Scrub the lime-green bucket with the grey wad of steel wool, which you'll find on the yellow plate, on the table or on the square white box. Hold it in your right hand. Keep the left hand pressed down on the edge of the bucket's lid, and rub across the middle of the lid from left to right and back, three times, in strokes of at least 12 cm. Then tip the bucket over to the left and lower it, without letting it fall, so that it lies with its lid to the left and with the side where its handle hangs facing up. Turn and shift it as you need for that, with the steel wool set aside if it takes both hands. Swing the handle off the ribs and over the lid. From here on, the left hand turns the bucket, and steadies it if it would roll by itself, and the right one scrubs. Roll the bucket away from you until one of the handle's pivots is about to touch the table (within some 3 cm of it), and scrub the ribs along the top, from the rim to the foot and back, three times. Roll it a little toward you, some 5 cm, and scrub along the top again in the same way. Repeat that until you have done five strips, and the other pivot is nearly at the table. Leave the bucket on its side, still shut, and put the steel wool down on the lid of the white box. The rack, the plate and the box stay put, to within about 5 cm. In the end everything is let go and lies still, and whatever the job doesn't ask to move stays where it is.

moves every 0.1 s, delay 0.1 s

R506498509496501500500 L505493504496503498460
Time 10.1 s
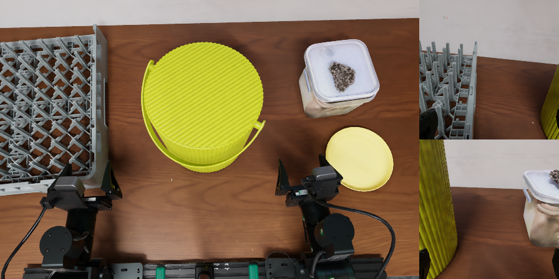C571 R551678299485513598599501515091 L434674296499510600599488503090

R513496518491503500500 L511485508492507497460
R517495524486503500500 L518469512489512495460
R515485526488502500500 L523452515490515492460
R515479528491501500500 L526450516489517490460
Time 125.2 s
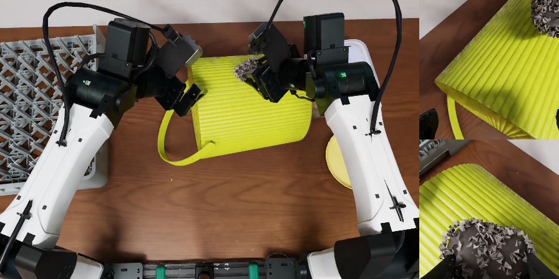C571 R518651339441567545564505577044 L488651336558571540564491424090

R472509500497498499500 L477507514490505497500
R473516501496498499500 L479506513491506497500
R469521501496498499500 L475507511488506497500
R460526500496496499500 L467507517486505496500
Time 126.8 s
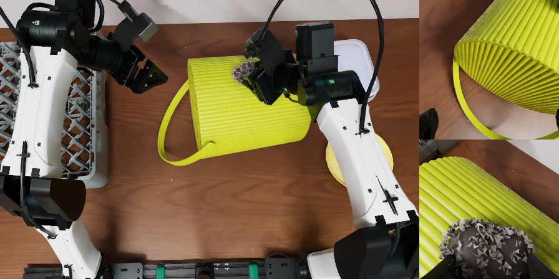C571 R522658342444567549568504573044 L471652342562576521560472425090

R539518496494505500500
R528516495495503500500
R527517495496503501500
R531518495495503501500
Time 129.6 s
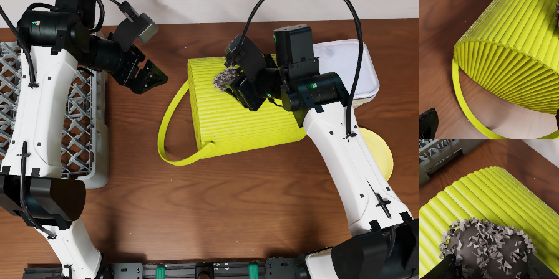C571 R509657337438566543559504581044 L471653342562576521560471425090

R458511499496496499500
R468513500496497498500
R498516505495502498500
R525518508495507498500
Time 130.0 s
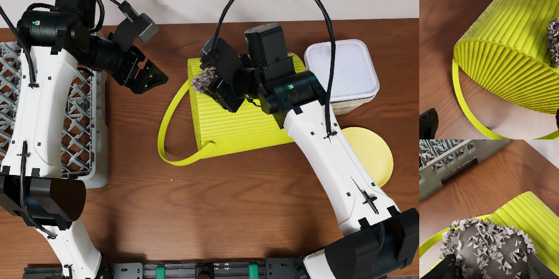C571 R498656335435566539554503584044 L471653342562576521560471425090

R539518509495509499500
R534519505495507499500
R532519499495505499500
R534516497496505499500
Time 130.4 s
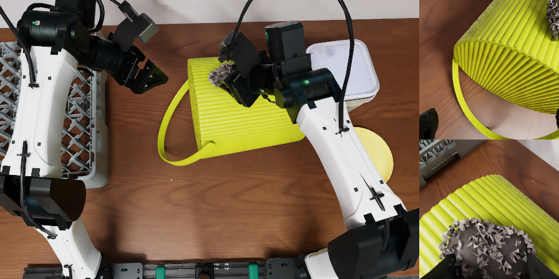C571 R509657340440566544562504578044 L471653342562576521560471425090

R541517498495506499500
R531516496495504499500
R529517495495503500500
R532517495495503500500
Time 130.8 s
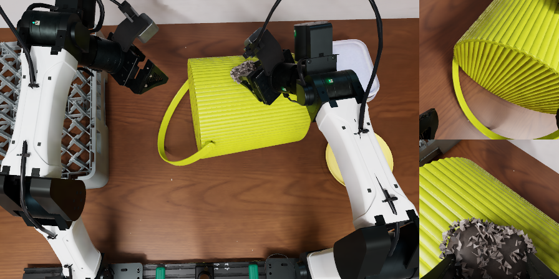C571 R521658342444567549568504573044 L471653342562576521560471425090

R540518496495505500500
R530517495495503500500
R528517494495503501500
R531517495495503501500
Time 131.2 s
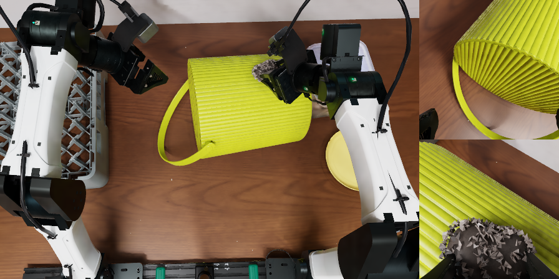C571 R534659344447567552573505568044 L471653342562576521560471425090

R539518496495505501500
R528518496495503501500
R527518497494503501500
R530520497494503502500
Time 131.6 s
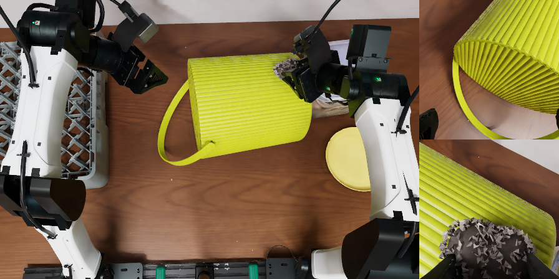C571 R546660345451567555577505563044 L471653342562576521560471425090

R539520501494505502500
R529519502495503501500
R498516500495498501500
R471511497496493501500
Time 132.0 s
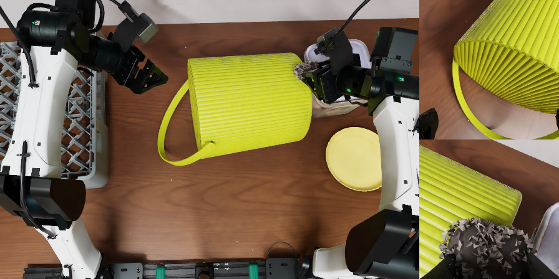C571 R556662345454568557581506558044 L471653342562576521560471425090

R457509495497491502500
R464509495497493501500
R465508493497495501500
R463508491496496501500
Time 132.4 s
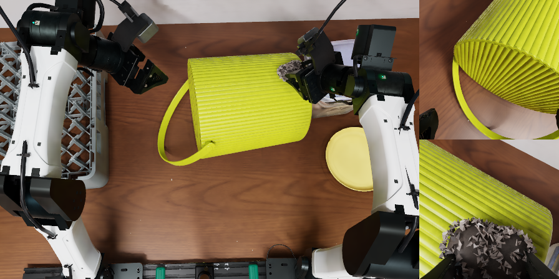C571 R545661345449567553575505566044 L471653342562576521560471425090

R456508489496495501500
R468510491495497501500
R469511491495497500500
R466512492495497500500
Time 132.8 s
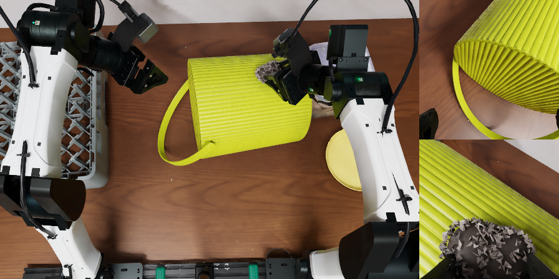C571 R532659343445567550570505571044 L471653342562576521560471425090

R458510491496495500500
R469510492496497500500
R470510493496498499500
R467509493496497499500
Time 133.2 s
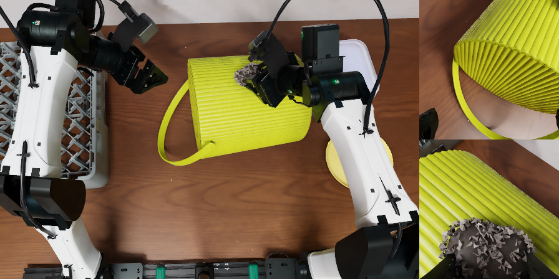C571 R520658341441566546565505576044 L471653342562576521560471425090

R460508492496496499500
R468509494496497499500
R473508498496498499500
R477508501497499499500
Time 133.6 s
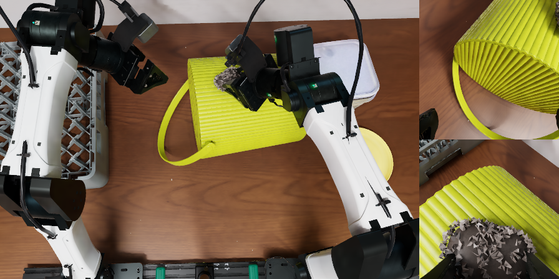C571 R509657337438566542560504580044 L471653342562576521560471425090

R478509502497499499500
R480512501496499498500
R484512503496500498500
R486513503495500498500
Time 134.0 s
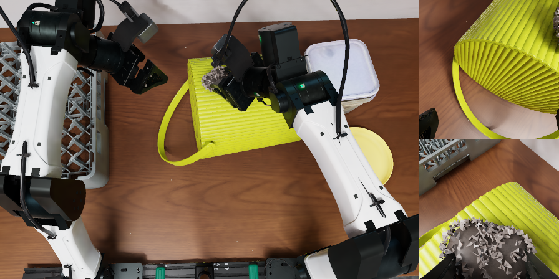C571 R503655337437565541557503582044 L471653342562576521560471425090

R489514502495500498500
R489515501495500498500
R489516500494500498500
R489516500494500498500
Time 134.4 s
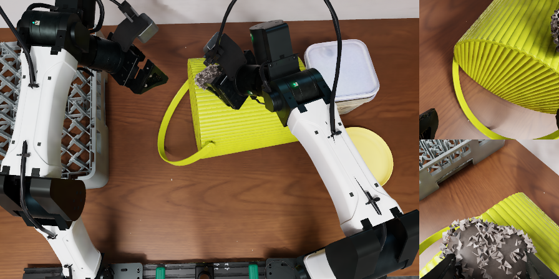C571 R499654337436565541555502583044 L471653342562576521560471425090

R491516500494501498500
R494517500495501498500
R497517501495502498500
R498517501495502498500
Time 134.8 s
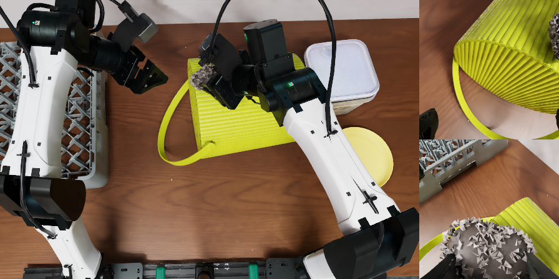C571 R498654336436565540555502584044 L471653342562576521560471425090

R498517501495501498500
R497517501495501498500
R498516501495501498500
R499511500496501499500
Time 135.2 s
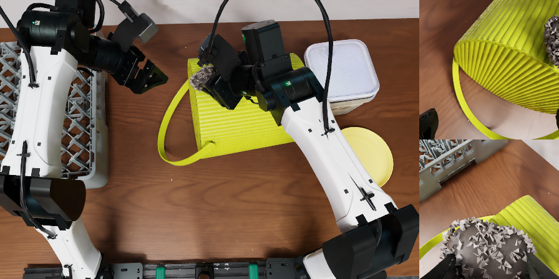C571 R497656337437567539555504583044 L471653342562576521560471425090

R500506499
R500505499
R500506499
R500505499
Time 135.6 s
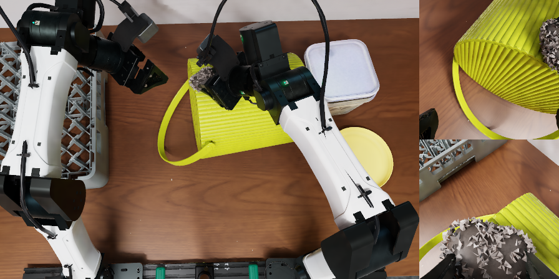C571 R497657337437567539556505583044 L471653342562576521560471425090

R500505499
R500505499
R500504499
R500504499
R500504499
R500503499
R500503499
R500503500
R500503500
R500503500
R500502500
R500502500
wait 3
R515505501500502499500
R530508501499505499500
R542512500499507499500
R542511501499507499500
R546513503499508497500
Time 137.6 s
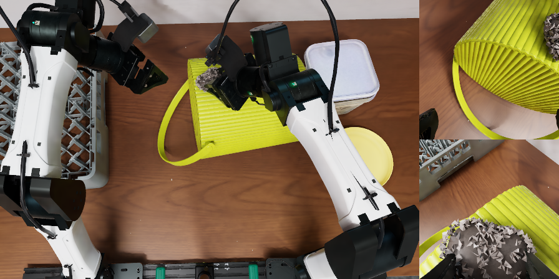C571 R504657337436566541559507581044 L471653342562576521560471425090

R548514504499508497500
R555514504499509496500
R546514503499508496500
R546514502499507496500
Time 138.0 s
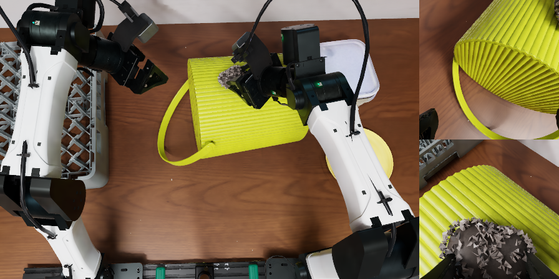C571 R516658340439565545564508576044 L471653342562576521560471425090

R549513501498508496500
R556513502498509496500
R546513501498508495500
R545513500499507495500
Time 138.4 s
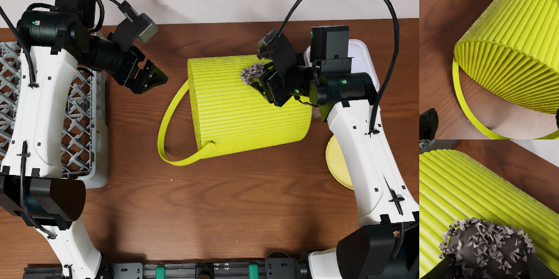C571 R529659342442566548570510571044 L471653342562576521560471425090

R547513501499507496500
R554513502498509496500
R545513501498507496500
R543512502499506497500
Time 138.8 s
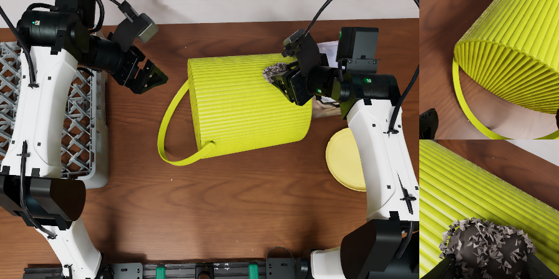C571 R541661343446566552575510566044 L471653342562576521560471425090

R547513503498507496500
R542512503498507496500
R515510500499502495500
R488507496500498495500
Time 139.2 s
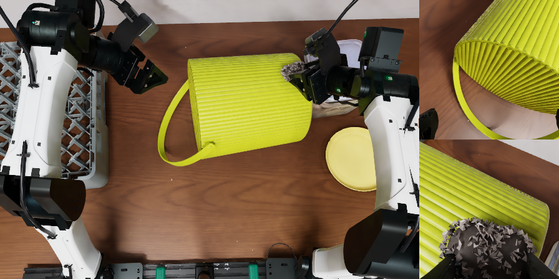C571 R549662345447566553577511562044 L471653342562576521560472425090

R474505494500496495500
R472504492499496496500
R466505489498495499500
R463505489498495500500
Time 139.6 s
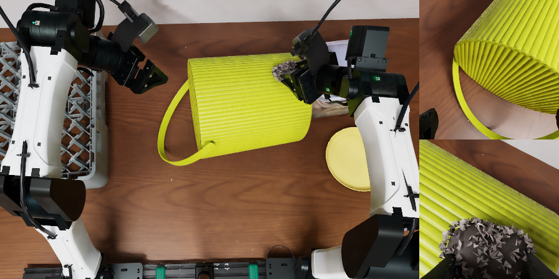C571 R542661344448568553575506566044 L471653342562576521560472425090

R456504488498493500500
R464505488497494500500
R465506489497495500500
R462505490498495500500
